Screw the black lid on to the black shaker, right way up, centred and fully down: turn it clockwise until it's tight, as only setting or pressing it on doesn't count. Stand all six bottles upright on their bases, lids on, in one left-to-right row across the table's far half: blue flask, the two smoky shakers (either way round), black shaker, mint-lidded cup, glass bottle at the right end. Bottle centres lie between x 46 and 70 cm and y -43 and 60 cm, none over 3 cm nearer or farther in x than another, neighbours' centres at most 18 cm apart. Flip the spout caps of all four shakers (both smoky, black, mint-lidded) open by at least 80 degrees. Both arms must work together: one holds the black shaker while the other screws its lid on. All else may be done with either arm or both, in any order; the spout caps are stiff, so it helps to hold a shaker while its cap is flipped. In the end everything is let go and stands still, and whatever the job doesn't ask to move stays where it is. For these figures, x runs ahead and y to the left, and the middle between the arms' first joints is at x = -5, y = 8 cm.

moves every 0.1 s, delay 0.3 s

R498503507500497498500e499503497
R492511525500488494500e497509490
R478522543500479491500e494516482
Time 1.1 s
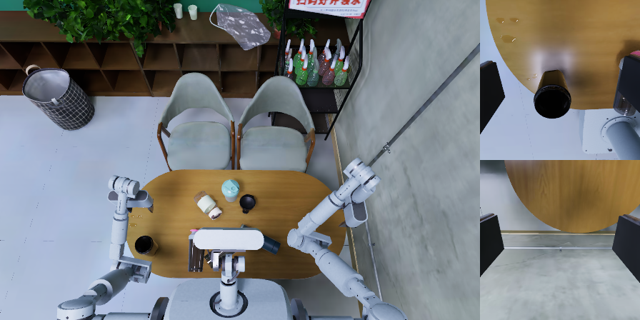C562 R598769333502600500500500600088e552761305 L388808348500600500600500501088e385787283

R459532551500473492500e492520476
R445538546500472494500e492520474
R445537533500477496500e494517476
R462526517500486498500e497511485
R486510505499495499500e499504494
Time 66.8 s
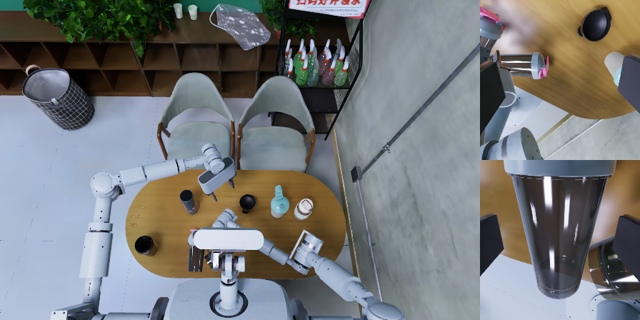C562 R449859316464593491593536501088e556777287 L481790363512599488577499564087e397695332

R495512498
R495513498
R495513498
R495513498
R496511498
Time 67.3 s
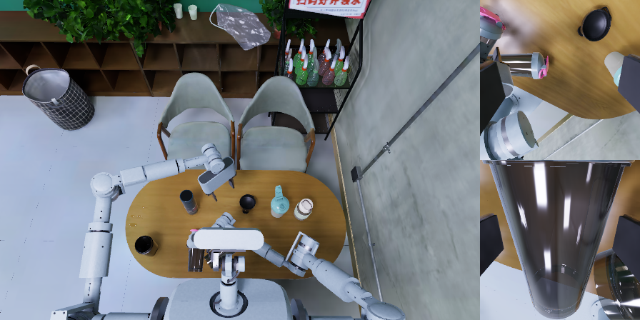C562 R446866315464593492593536501088e553776286 L481790363512599488577499564087e397695332

R497507499
R498504499
R499501499500501500460
R500500500500501500460
R501501500500500500460e501498504
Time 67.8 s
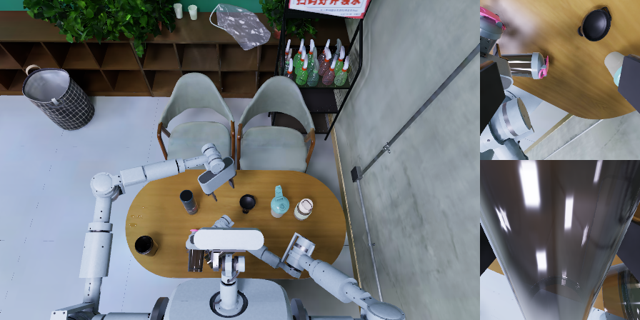C562 R444871314464593491593536501088e549775285 L481790363512599488577499564087e397695332

R500500500500500500460e501498504
R500500501500500500460
R500494500
R500488499
R500486500
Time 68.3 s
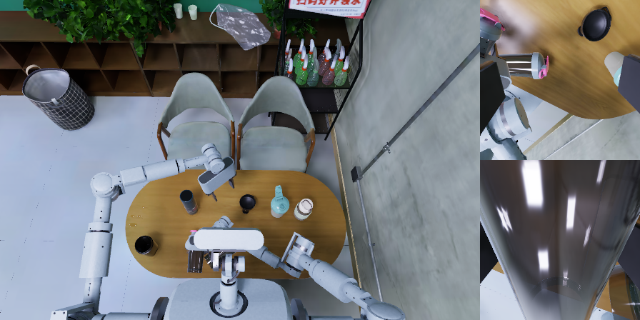C562 R444871314464593491593536501081e549775285 L481790363512599488577499564087e397695332

R500487501
R500487501
R500490500
R499490500
R499487500
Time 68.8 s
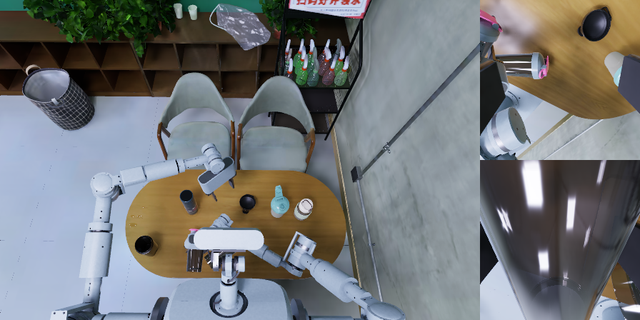C562 R444864314464593491593537501081e551775286 L481790363512599488577499564087e397695332

R500486500
R500486500
R500487500
R499490500
R499496500e502495507
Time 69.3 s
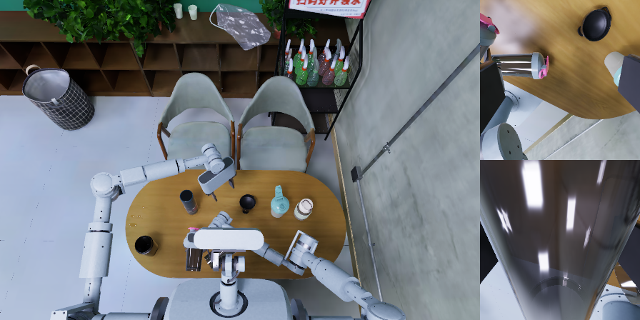C562 R444857314464593491593537500081e553775287 L481790363512599488577499564087e397695332

Re502496506
hold
hold
hold
R499500501501501501490e504502500
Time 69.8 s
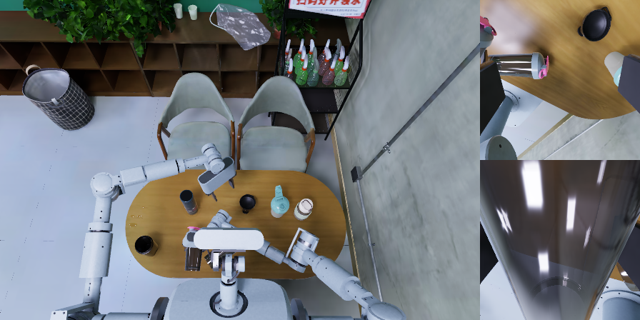C562 R443854314464593491593537501081e554774289 L481790363512599488577499564087e397695332

R495500507503504507490e513510495
R492500514505508513490e525520487
R495497519506513517490e534526480
R499490522507514520490e541528475
R506484522508514521490e544527471
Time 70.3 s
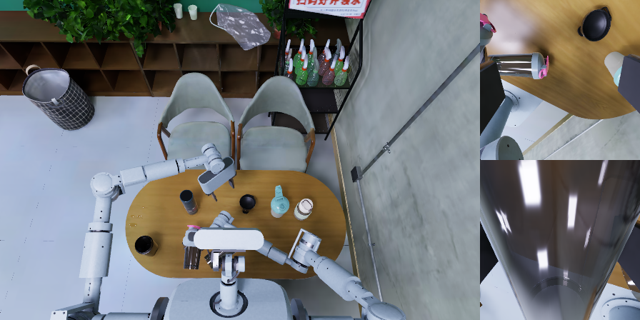C562 R441854318454589499589546497081e560778286 L481790363512599488577499564087e397695332

R512479520508514520490e544524469
R516477515507512518490e539518471
R516479510506509514490e531513476
R512487504503505508490e519507485
R505496500501502503490e507502494
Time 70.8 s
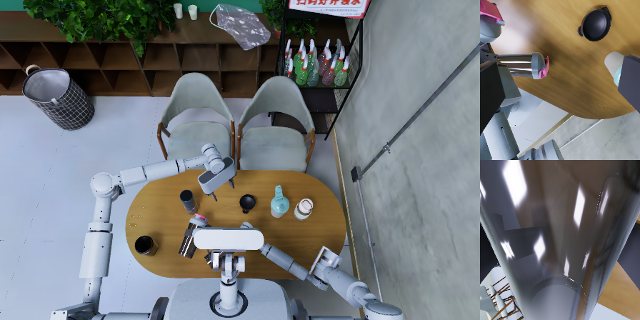C562 R443843330427563526562578487081e579790274 L481790363512599488577499564087e397695332

hold
hold
R499498499
R499498499
hold
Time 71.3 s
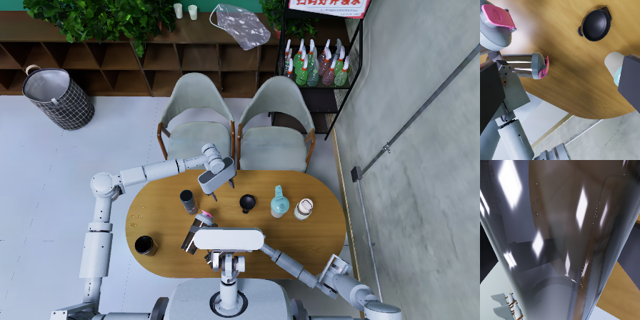C562 R447841332424557532556582486081e586793268 L481790363512599488577499564087e397695332

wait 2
R500501503501500500490e499500501
R501504513506499499490e498499502
R502507525513498497490e497499503
R503509533519498496490e496498505
R505510540524498495490e496498506
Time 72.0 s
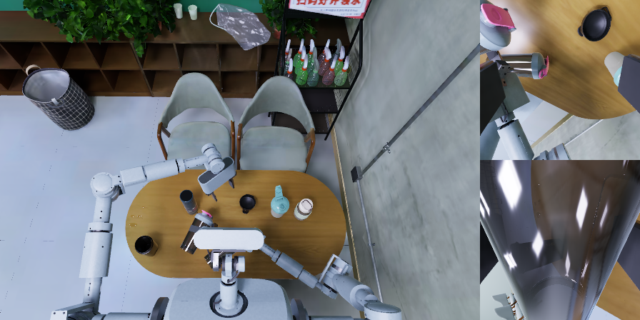C562 R447841333424556533556582490081e585793269 L481790363512599488577499564087e397695332

R508511542527496493490e495497506
R510509542530495491490e494497506
R512508540532495490490e493497507
R512506535532495489490e493496507
R512505529531495488490e493496507
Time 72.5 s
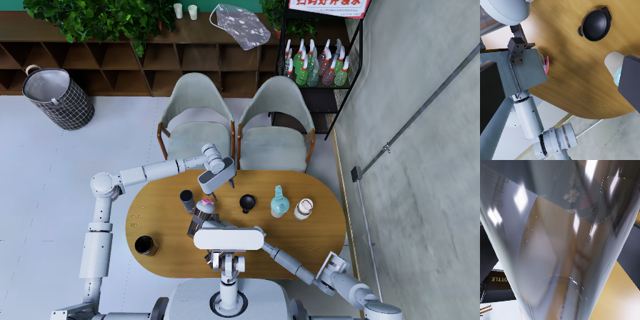C562 R451846355427543553564570532081e583792271 L481790363512599488577499564087e397695332

R511503523530494488490e494496508
R511502517527495489490e494496507
R510502511524495489490e495497505
R507501506520496491490e495497505
R505500504515497494490e496498504
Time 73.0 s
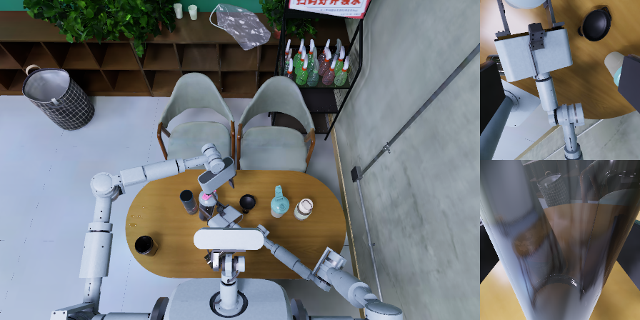C562 R457847370428522565569522569081e580790275 L481790363512599488577499564087e397695332

R503500502508498497490e498499502
Re500500500
hold
hold
hold
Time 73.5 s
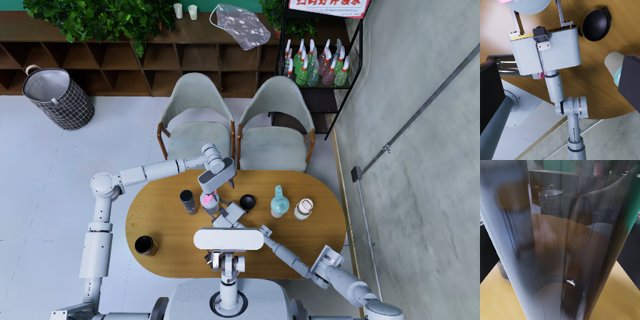C562 R460848372426514566566499575081e578789276 L481790363512599488577499564087e397695332

hold
L498502502501502500500e499500500
L492507505504508501500e495499500
L484514509508515502500e490498500
L477520512511522502500e485498499
L472523512512528503500e481498499
L471525509512532504500e480497498
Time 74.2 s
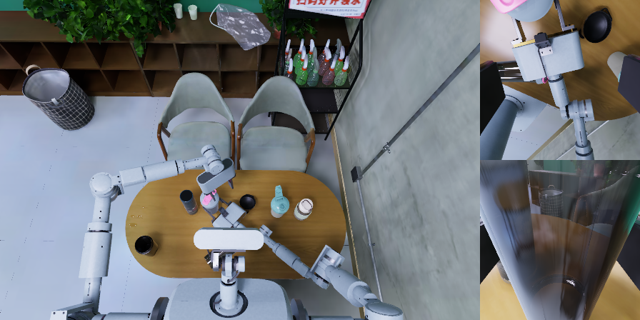C562 R460848372426514566566499575081e578789276 L478793365509599493585496553087e395695332

L472525504511535504500e479497498
L473524499510536504500e478498497
L476522494508534503500e479498497
L481519490506531503500e481498497
L485516489505527503500e485499497
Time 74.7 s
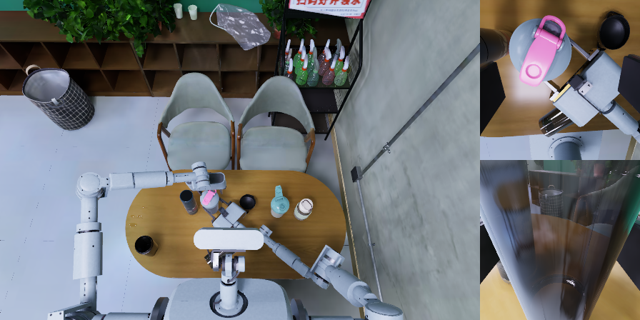C562 R460848372426514566566499575081e578789276 L464807369505599511599496490087e386694331

L489512489503520502500e488499498
L493507493502511501500e492499498
L498502497501504500500e497499499
hold
hold
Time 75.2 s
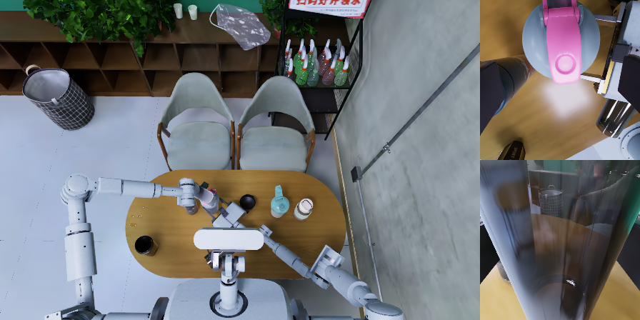C562 R460848372426514566566499575081e578789276 L457814364508598517585502448087e378693330

hold
hold
L501506500500499500461
L502512501500497500461
L502513501500497500479
L503514500500497500495
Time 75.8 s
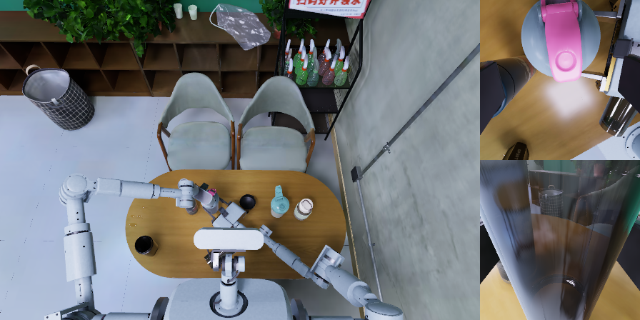C562 R460848372426514566566499575081e578789276 L457814364508598517585502448070e378694330

L503514500500497500500
L503514500500497500500
L502512500500497500500
L501507500
L501504500
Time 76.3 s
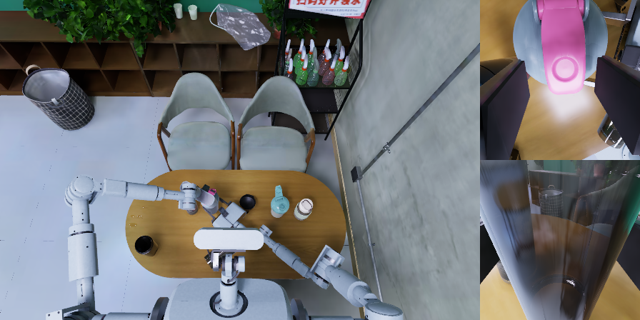C562 R460848372426514566566499575081e578789276 L458822364507598518588502453050e381697331

L501502500500500500479
L500501500500500500480
L500500500500500500494
hold
hold
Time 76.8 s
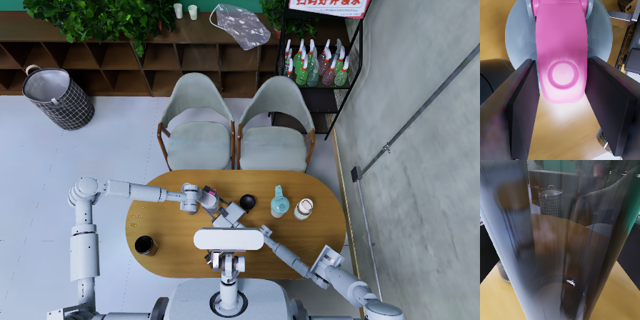C562 R460848372426514566566499575081e578789276 L459824364507598518589502454033e382699331

hold
L501495502497500502507
L502489504495500503500
L503488504496500502500
L504489505496500502500
L505489507496500502500
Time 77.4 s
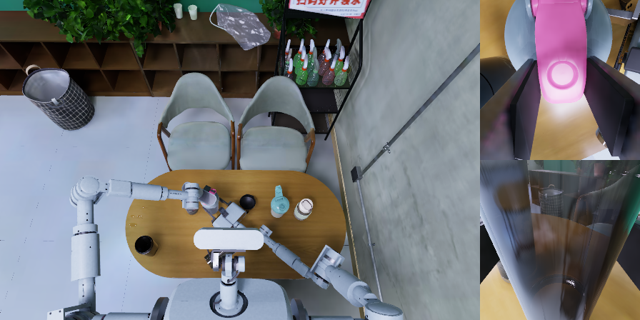C562 R460848372426514566566498575081e578789276 L459823364505599514589502454033e384699331

L505490507497500501500
L506491508496500502500
L506492510495500502500
L507493509496499501500
L507494510496500502500
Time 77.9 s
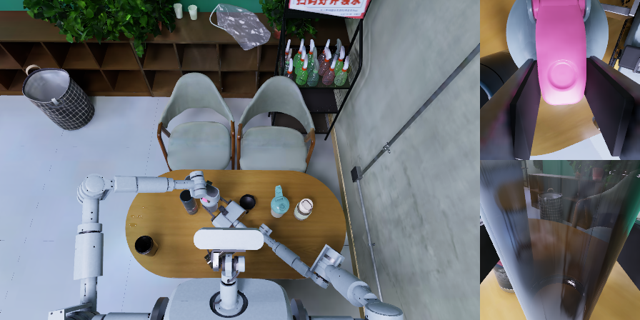C562 R459845373426512566567500574081e578789277 L460818367499600504589503454033e390698332

L507496511496500503500
L507497510496500502500
L507499510496500501500
L507500512496500502500
L507500511496500502500
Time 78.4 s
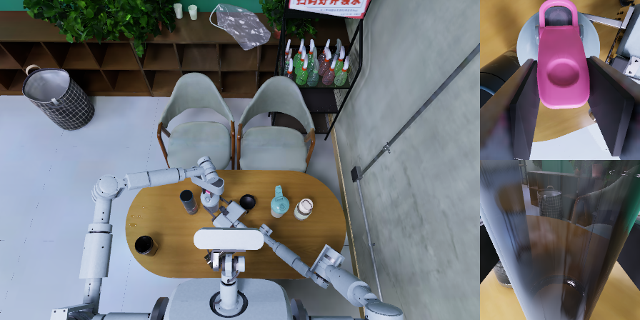C562 R460847373427514567567499574081e578789277 L463815372495600496589502454033e400701332

L508502510496500502500
L507505510496500502500
L507505509496500502500
L504503505
L503501501500500500514
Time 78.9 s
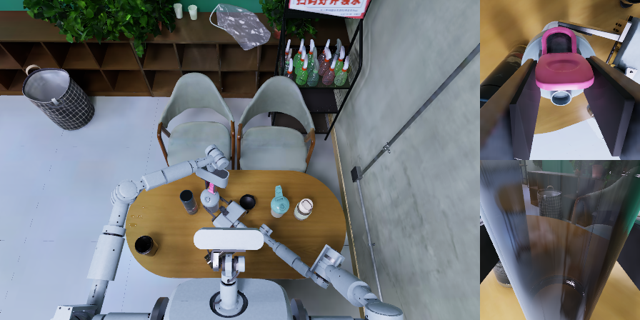C562 R460847373427514567567499574081e578789277 L466815378491599488589502454033e412707331

L501500500500500500513
hold
hold
hold
hold
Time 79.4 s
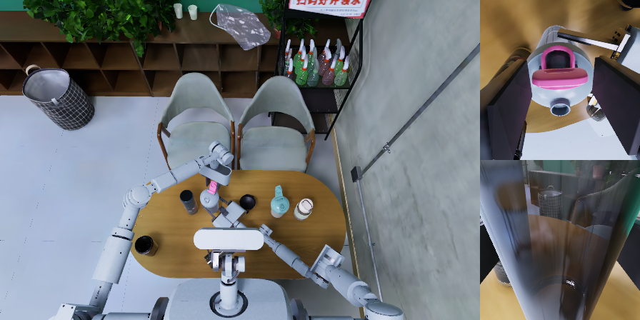C562 R460847373426514566567497575081e578789277 L467816380490599487589503454046e419711329

L500494500500500500540
L500488500500500500540
L500485501500500500524
L500486501
L500486500
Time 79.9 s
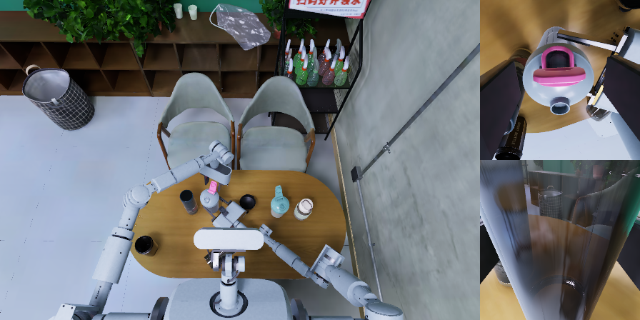C562 R460847373426514566567498575081e578789277 L468814380490599487589503454084e419709330

L500486500
L500486501
L500492501
L500498500
hold
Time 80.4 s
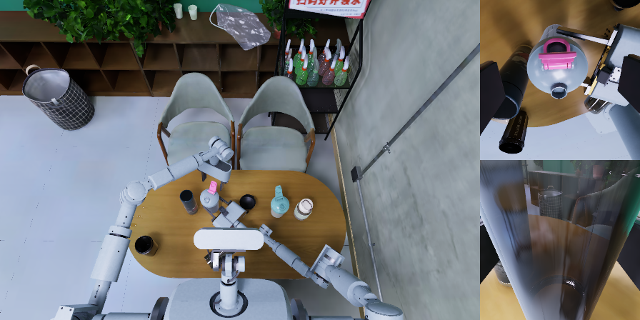C562 R460847373426514566567498575081e578789277 L468806380490599487589502454087e417705330

hold
hold
hold
R500506500499500500506
R500512500
R500514500
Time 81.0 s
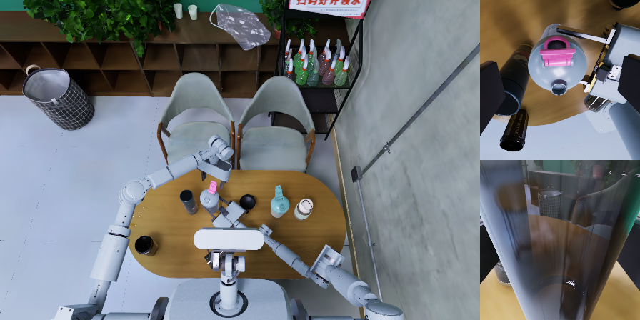C562 R460847373426514566567498575081e577789277 L468805380490599487589503454087e417704330

R500510500499500500500
R500506500
R500505501
R500503501500500500514
R499500500500500500507
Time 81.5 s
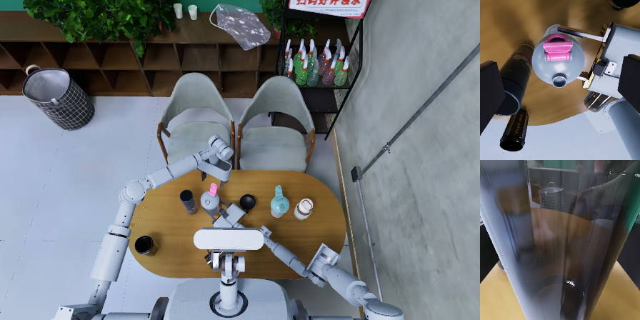C562 R460853372426515566566499575081e574788278 L468805380490599487589503454087e417704330

hold
hold
hold
hold
R504496497
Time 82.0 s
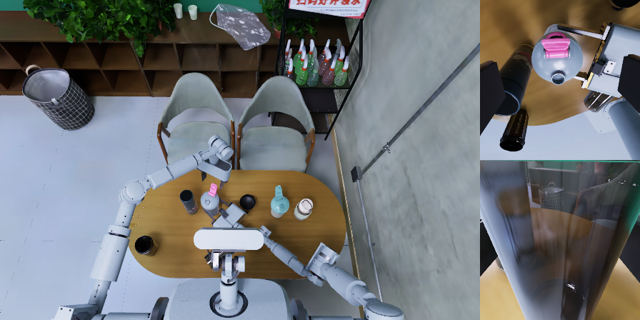C562 R460853372426515566566500575088e574788278 L468805380490599487589503454087e417704330

R507493494
R509491492
R509493492
R509492493
R509493493
R508493493
R508492493
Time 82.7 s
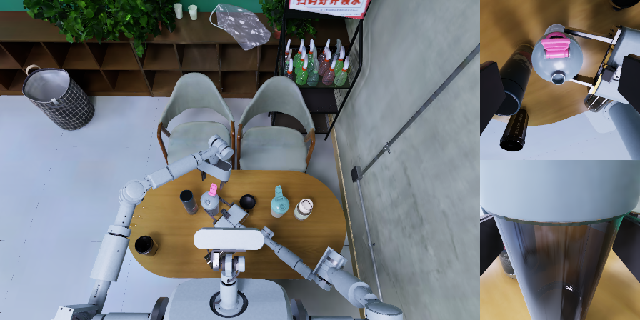C562 R463848369426514566567500575088e582790274 L468805380490599487589503454087e417704330

R509492492
R509492492
R509492493
R508492494
R504496496
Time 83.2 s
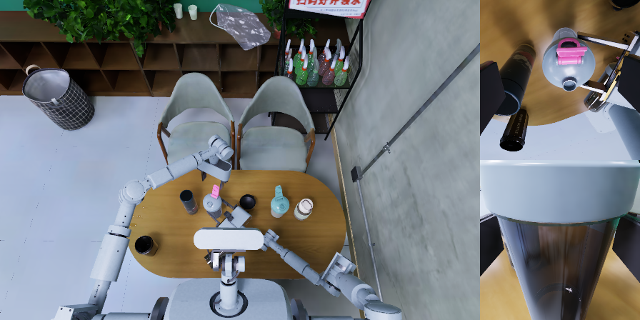C562 R467844365426515566566500575088e590792270 L468805380490599487589503454087e417704330

hold
hold
hold
hold
R504500501e503500499
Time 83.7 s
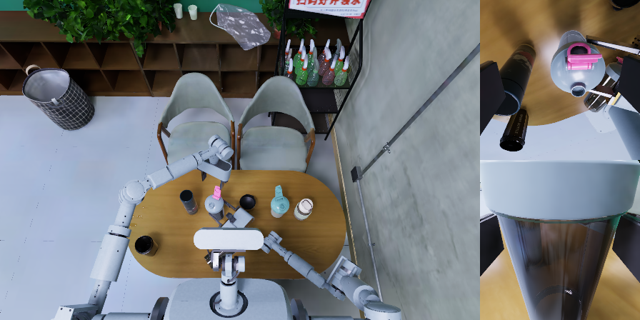C562 R469842363426515566566500575088e596793267 L468805380490599487589503454087e417704330

R515500501501500497500e514499499
R530501501503499493500e530497499
R543500500504498490500e543494499
R554499497504498487500e554489497
R560497491504497485500e562484496
R564494485504495484500e566477494
R566491479504495483500e568471492
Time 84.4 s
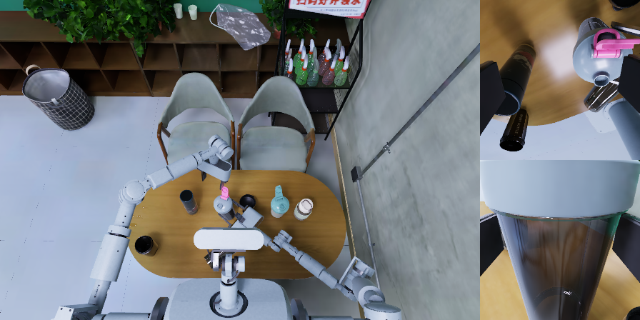C562 R487842363427522565564486576088e612789265 L468805380490599487589503454087e417704330

R566488474504495483500e566465489
R563485468503494483500e563459490
R558485464503493482500e557456488
R552485464502494485500e549456488
R545485466501495486500e540459488
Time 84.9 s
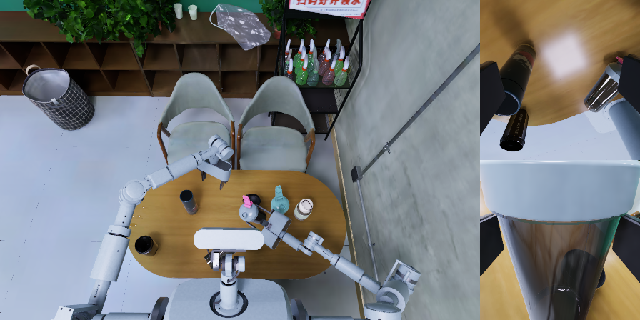C562 R521837349431542559547463580088e645775261 L468805380490599487589503454087e417704330

R536487469500496488500e531464489
R525489476500496492500e522472492
R515494486500498495500e512483495
R506498496e504494498
hold
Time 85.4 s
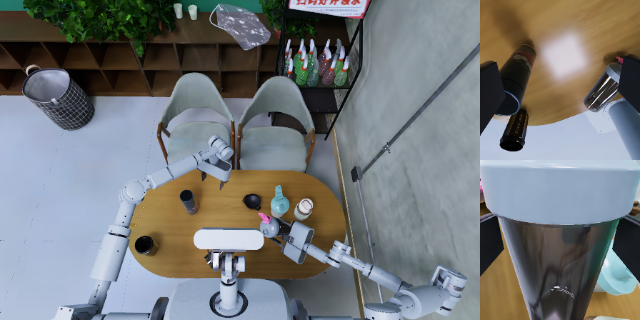C562 R542830331438557554529453583088e665756256 L468805380490599487589503454087e417704330

hold
hold
hold
L502504503502500499500e498502500
L508515509506502498500e495507501
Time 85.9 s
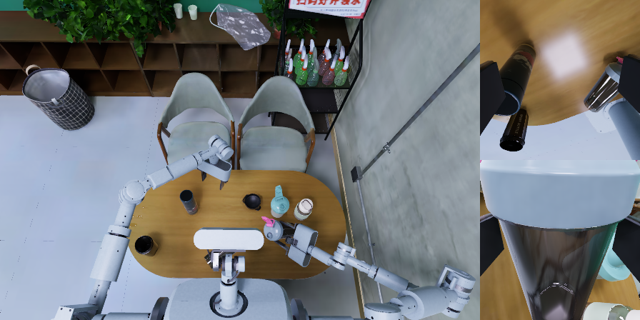C562 R544830330439558554528452583088e668753255 L468805380490599487589503454087e417705330

L518526514511506496500e493515501
L531531514515508493500e488520501
L545529511517510489500e485523500
L557522504517513485500e485524500
L564512495514514482500e485524499
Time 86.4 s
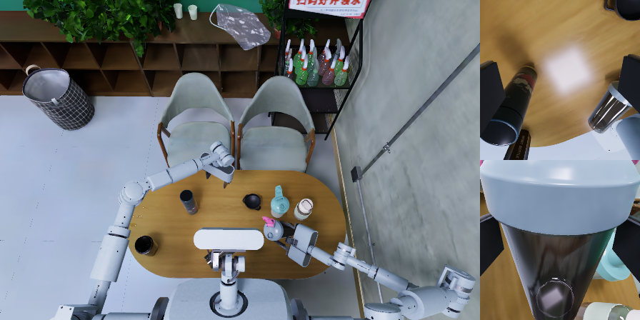C562 R544830330439558554528452583088e668753255 L474812386496600501586504450087e415708330

L563502487511513482500e487522498
L552496484508510485500e490517498
L530496487504506491500e493510499
L510499495501502497500e497503500
hold
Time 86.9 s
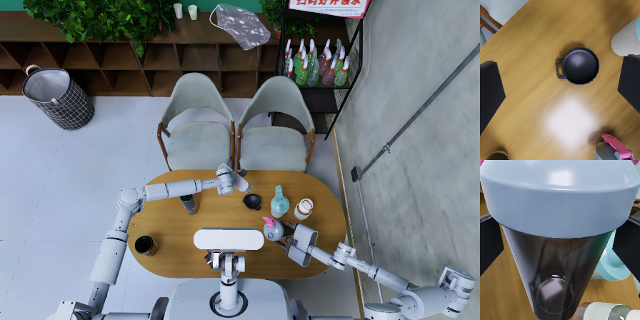C562 R544830330439558554528452583088e668753255 L509818385532591527572495430087e408720330

hold
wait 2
L500509499500498500500e501507498
L501534495500494501500e510525493
L504561487500490503500e520543486
L508575477500488503500e527554478
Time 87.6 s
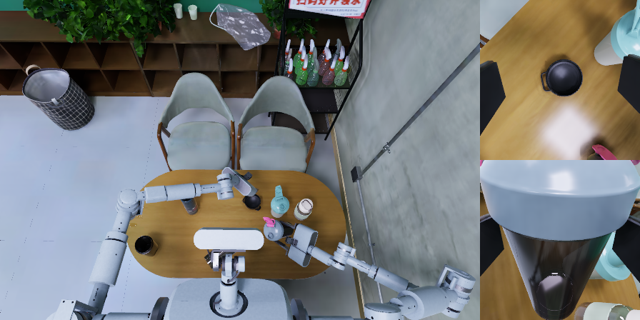C562 R544830330439558554528452583088e668753255 L511819383535590527571494430087e408724329

L511573469500489502500e527554473
L511560468500491501500e523544474
L508537477501495500500e514528482
L503514490e505511492
L501502498
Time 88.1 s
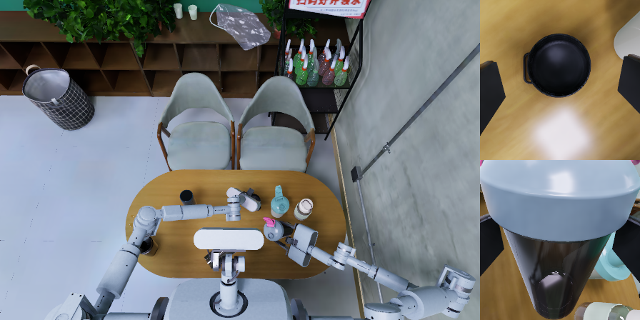C562 R544830330439558554528452583088e668753255 L515854372525590535584497446087e418745320

hold
hold
hold
L506501502500500498460
L512502502501500495460
L513503501502500494465
